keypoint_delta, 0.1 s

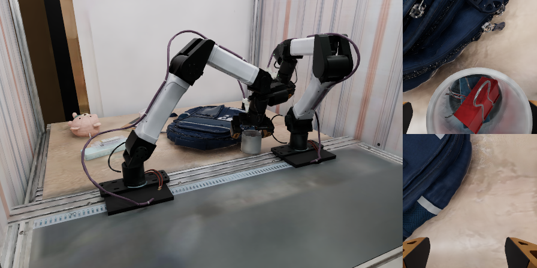R 313 307 1196, -13 91 39, 95 -1 32, 63. L 178 392 999, -7 89 45, 99 3 11, 92. Camera 457, 0 36 93, 100 0 0

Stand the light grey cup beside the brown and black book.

R500500500496500498504500501 L502519501510496504501502503
